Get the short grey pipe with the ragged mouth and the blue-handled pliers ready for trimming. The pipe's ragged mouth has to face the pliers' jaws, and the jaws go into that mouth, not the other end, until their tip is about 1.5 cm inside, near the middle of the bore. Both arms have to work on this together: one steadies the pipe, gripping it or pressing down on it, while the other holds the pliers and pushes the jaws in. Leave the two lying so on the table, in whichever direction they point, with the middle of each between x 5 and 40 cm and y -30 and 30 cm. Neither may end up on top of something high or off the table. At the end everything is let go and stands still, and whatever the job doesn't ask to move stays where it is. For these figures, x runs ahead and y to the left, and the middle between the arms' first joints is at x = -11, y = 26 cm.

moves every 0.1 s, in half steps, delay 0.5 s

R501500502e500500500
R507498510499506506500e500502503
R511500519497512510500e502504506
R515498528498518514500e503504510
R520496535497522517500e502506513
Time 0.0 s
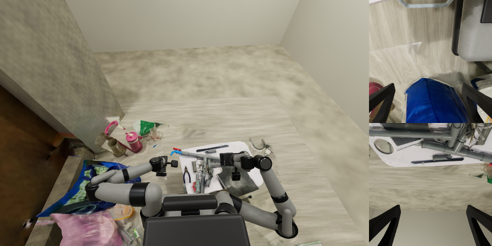C552 R564704350499583556400502494090e609698266 L459755350502600501502501400089e404669295

R523496542497526520500e503506518
R528494549496528522500e504506522
R529496553496530525500e503508525
R528498556494534526500e503508528
R525498559493534527500e503506532
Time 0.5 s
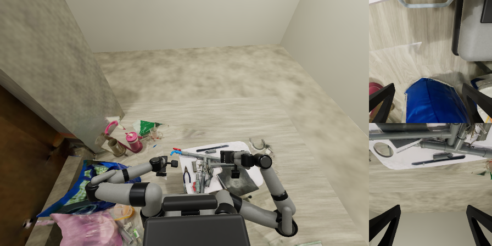C552 R566705353498584554400496502090e609699268 L459755350502600501502501400089e404669295

R524500561491534529500e503504535
R522502561491534529500e501504536
R516504560490534527500e501504536
R509506557489532525500e499502540
R504510556488530524500e499500540
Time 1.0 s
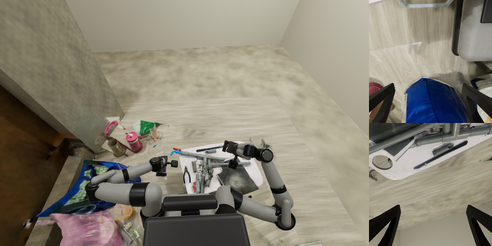C552 R571707365493587549406478527090e610700274 L459755350502600501502501400089e404669295

R499512553486528522500e498498541
R492512550485528521500e496496540
R487512547486526518500e496494540
R482512540486522515500e494492536
R480514534488520514500e493492535
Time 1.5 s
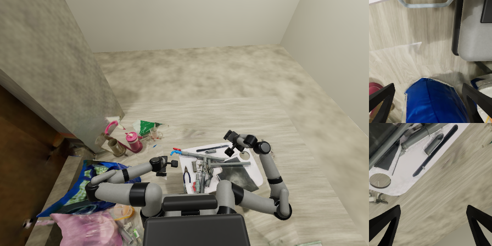C552 R573711380485590541425463555090e610701284 L459755350502600501502501400089e404669295

R479512530488518511500e493490532
R479512525489516508500e492490530
R479510522489514505500e493490527
R483508517491512504500e495490524
R488508514492510503500e496492518
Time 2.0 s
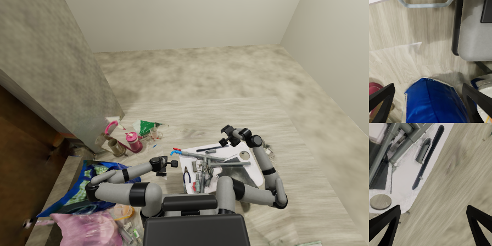C552 R568717390478593531444462574090e609700293 L459755350502600501502501400089e404669295

R493506510494508502500e497494512
R497504507497506502500e497498507
R504502505e500500503
R505504504
R505502504
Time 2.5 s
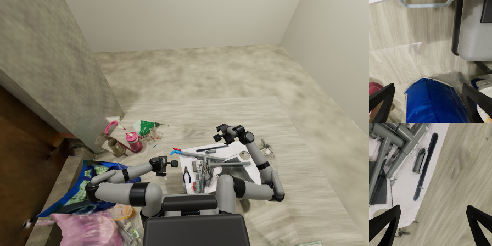C552 R562721394476594524454467583090e608698300 L459755350502600501502501400089e404669295

R505502504
R505504504
R504504502
hold
R493506497497500500463 L515506497500516500487
R484512492493500497463 L530514493500532500487
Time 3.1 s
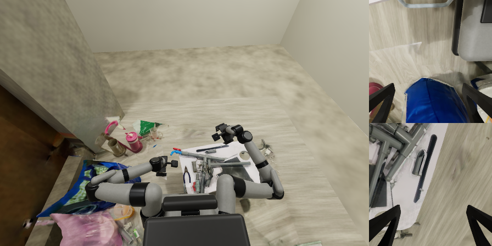C552 R561721395476594523456468584090e607697301 L459755350502600501502501400089e404669295

R477514489492498496478e505462506 L538516488498538501494
R480510490494496495500e507450507 L535514494500536503500e515490521
R484502492495496494500 L535514494500538500500e516486523
R483502493495498496500 L536510502503538500500
R480510490492496496500e498472511 L535510504503538500500
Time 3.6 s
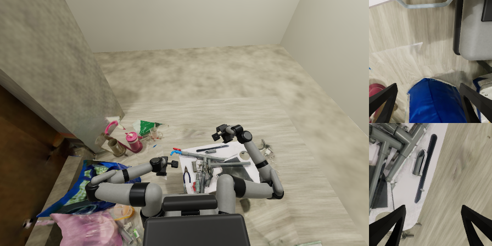C552 R560723395476595522457470585065e607696302 L461756349502600502495502400079e404669296

R478514486490496497500e498466511 L537516493498538501500
R485504493495498496500 L535518490500538503500
R487500499496500495500 L534516493501538502500e519496526
R483510493494498495500e493480515 L534516493500538500500e520496528
R478514486490496497500e493474515 L536512499501538502500
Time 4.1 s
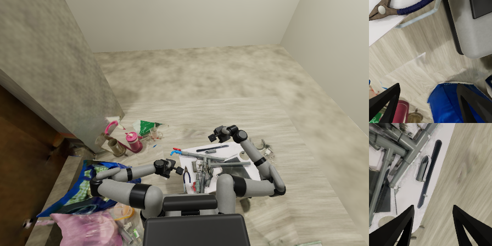C552 R555726393479596515455476586052e607691304 L470760347502600501462502407075e407668300

R484504494495498496500 L539512499503538500500
R484500499496498495500 L537516490500540500500
R480508492494496495500 L533518491500538503500
R479516485489496495500e489480515 L531518492500538503500
R482514488490498497500e491472514 L536520492500538503500
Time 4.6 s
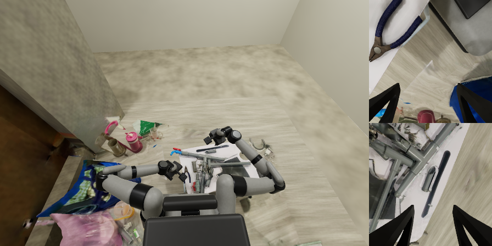C552 R549732389481598507451485586052e606687307 L479764345501600500434500425075e411669306

R482500498496498498500 L533522491500538503500
R480498500496498498500 L533524491500536503500
R483506493495496496500 L526524491500530503500
R489510488493498497500e493476510 L521522492498524501500
R496504495e495464506 L510514493498514501500
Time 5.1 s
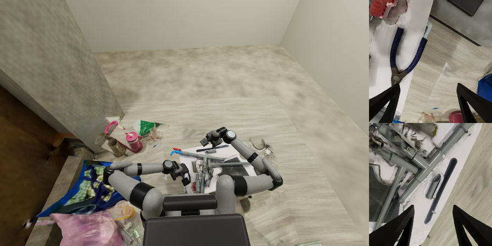C552 R544735387485599500449493586052e603685311 L489768344501600500413501451075e415672313

R497492502500500500500 L509512496500512500500
R498492504 L509514496500512500500
R494500499499500498500 L511514495498512501500
R496502498496500498500e493478507 L511512495498512501500
R495502496e492472506 L509510496500510500500
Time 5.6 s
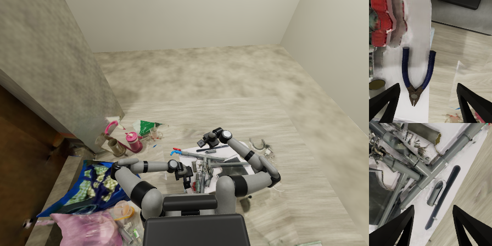C552 R540738385487599495447497585052e601683313 L495773343500600501403500475075e421675319

R496494501 L508510494500510500500
R491492501 L508512494500510500500
R492498499500498500500 L506510495500508500500
R494498499 L505506496
R496498498e497486502 L502504496
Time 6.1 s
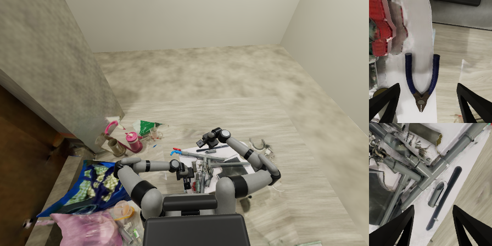C552 R540739385488599493448500585052e600679315 L498775342500600501401500484075e423677321

Re497486502 L500504497
R498494501 L500504497
R498494501 L500504497
hold
hold
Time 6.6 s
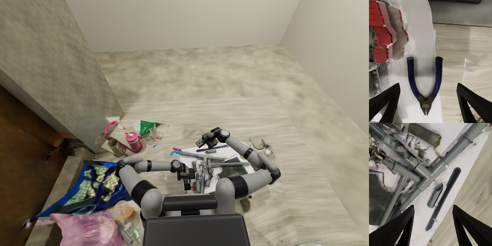C552 R538738385489599494447499585052e599677315 L499776342499600501401499490075e424678322

hold
hold
L503504500
L504508499
L506510498
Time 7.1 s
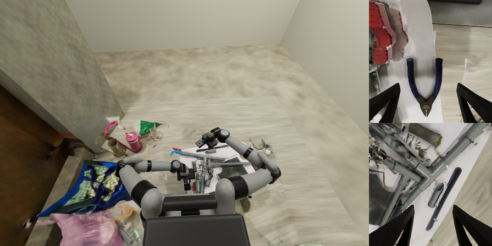C552 R538738385489599494447499585052e599676315 L499777342499600501401499490075e424678322

L507510500
L507510500
L506506501
L501506502
L501508504
L501510502
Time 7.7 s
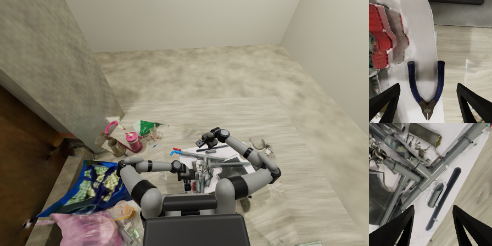C552 R538738385489599494447499585052e599676315 L500778341499600500400499491075e425679322

L503512500
L503512500
L501510502
L502510503
L504510502
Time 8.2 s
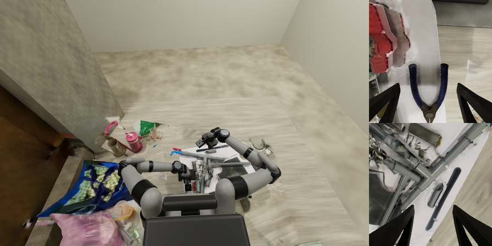C552 R538738385489599494447499585052e599676315 L500780341499600500400499491075e426681323

L504510502
L503510500
L501512502
L500500500
hold
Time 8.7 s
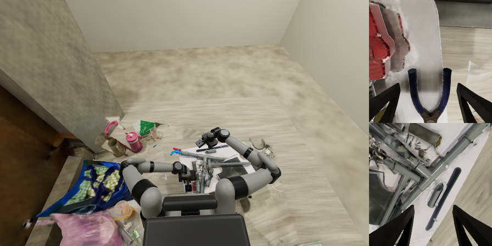C552 R538738385489599494447499585052e599676315 L501783341499600500400499491075e427683323

L499500498
L499498498
L497496500
L496496501
L497496500500500500461
L499496498500500500461
L497496500500500500475
L498496501500500500483
L501460502500500500483
L503426500500500500483
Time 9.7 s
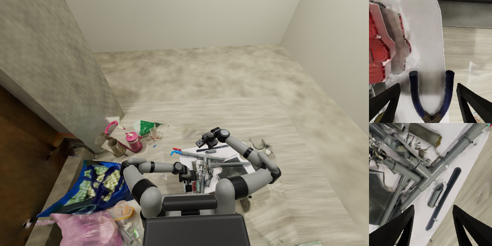C552 R538738385489599494447499585052e599676315 L501784341500600500400500491068e427684324

L500440507
L496474515
L492496503
L493500500
L494500499
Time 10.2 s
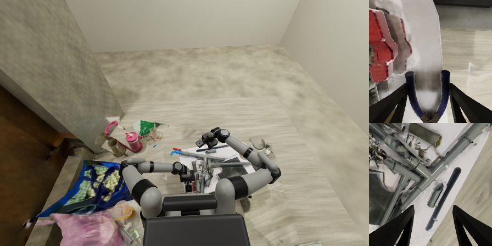C552 R538738385489599494447499585052e599676315 L502780339500600499400500491054e426682323

L496498501
L496498501
hold
hold
hold
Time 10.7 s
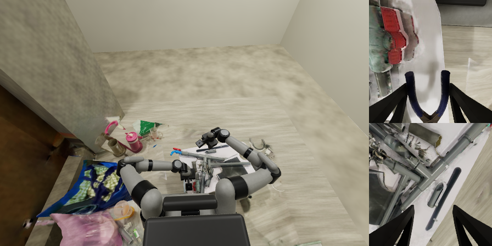C552 R538738385489599494447499585052e599676315 L502774341501600501400501492054e425678323

hold
R486512491499486496500 L502500482500502500490
R471522484499474491500 L503500463500506500490
R461530476497468490500 L505500449500510500490
R461528476500468490500e476498522 L504498455502510499490
R465528478502468489500e476492522 L504496460503508500490
R463522487502468489500 L504498460503508500490
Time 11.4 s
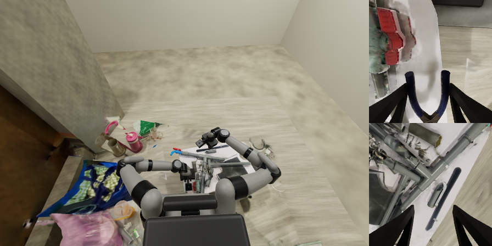C552 R538738385489599494446499584052e599676316 L501774340500600500400500492054e425678322

R460520489503468490500 L506498457502510499490
R461522484502468489500 L506498457502510499490
R462530475499468488500e467490526 L505496476502506499490
R463528480499470488500e463484527 L503496493
R465520488503470490500 L504496505
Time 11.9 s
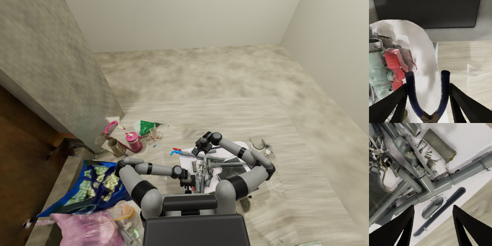C552 R530745379500600491425506566052e594677320 L502775329499600499400499499054e424678321

R463520490504468492500 L502498503
R476532483504468492500 L502496503
R486542481505466494500e478490511 L502498503
R492546481505468496500e481486508 L504498502
R495538489508468497500
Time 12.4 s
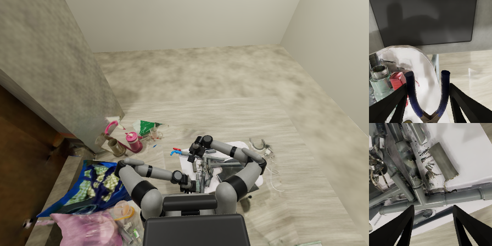C552 R521752374512599492411514544052e587677326 L502775321499600499400499504054e424678321

R492516499507482500500
R494520495504484499500
R496528491504480499500
R495530486504478499500
R496520491502488499500
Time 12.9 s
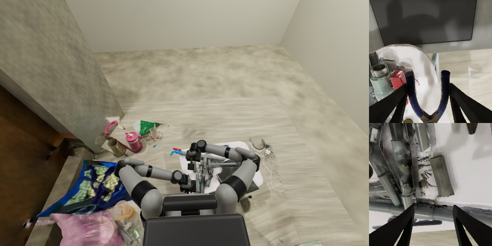C552 R517762369519598500403519517052e582678329 L502775322499600500400499504054e424677321

R493516490500490500500e492498503
R495516494501490502500e492496503
R498516494503488500500
R497510500504490499500
R495510496502492499500
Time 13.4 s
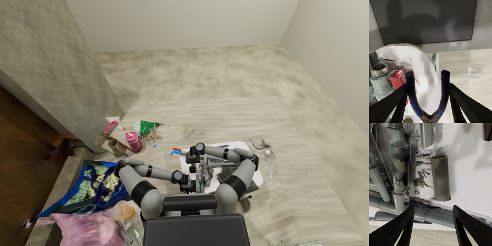C552 R516766368520598507402520503052e581679330 L502775322499600500400499504054e424677321

R495512496501492502500
R495514496503492500500
R498512494502492499500
R496508495
R498504497
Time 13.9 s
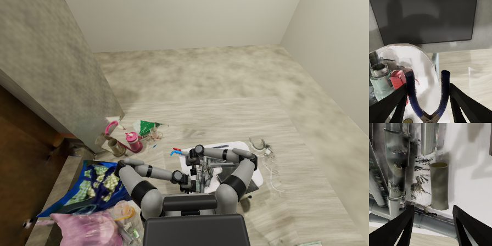C552 R516770366520598510402520495052e580679330 L502775322499600500400499504054e424677321

R498504497
R498504497
R498504497
R498504497
R498502497
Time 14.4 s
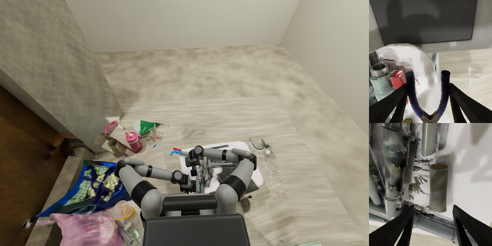C552 R516771366520597512403521491052e579679330 L502775322499600500400499504054e424677321

hold
hold
hold
R501522494
R503540488
R505534486
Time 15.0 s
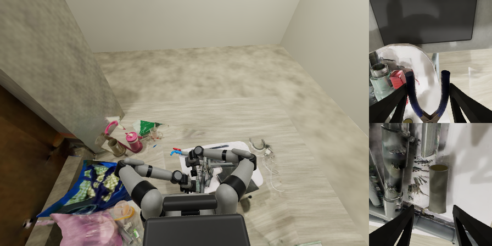C552 R516771366519597512403521491052e579680330 L502775322499600500400499504054e424677321

R503526498
R500524507
R502526503
R502516499500502500460
R500504503500502500460
R500500507501502502475
R502500506501502502485
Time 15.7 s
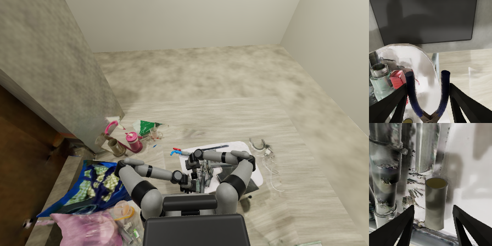C552 R516778364519597512403520489052e579683330 L502775322499600500400499504054e424677321

R502500506500502500485
R502500506502502499485
R505480506
R504460505
R504466505
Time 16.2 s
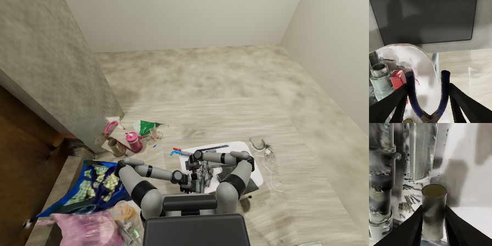C552 R515781363519598511403520489028e578685331 L502775322499600500400499504054e424677321

R502482503
R503492500
R503494500
R502494499
R502494499
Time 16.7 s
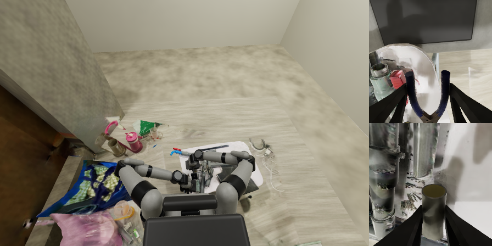C552 R516778363519598511403520489028e579684330 L502775322499600500400499504054e424677321

R500496500
R500496503
R500496503
hold
hold
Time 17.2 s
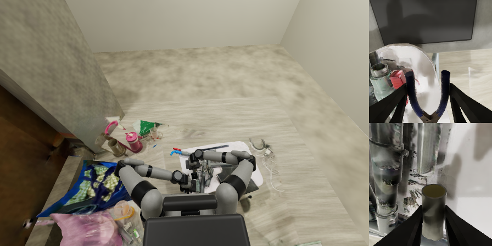C552 R516777363519598511403520489028e579682330 L502775322499600500400499504054e424677321

hold
hold
R490498507500516500490
R483498514499532498490
R476500518499538498490
